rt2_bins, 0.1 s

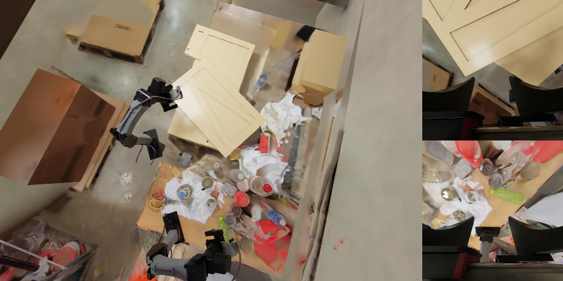R 277 -353 298, 47 2 -88, 1 -100 -2, 87. L 247 488 244, 53 12 -84, -7 -98 -18, 87. Camera 362 9 1239, 5 16 -99, 95 -31 0

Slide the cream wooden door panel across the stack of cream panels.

0 128 128 128 128 128 128 0 127 137 124 132 126 125 0
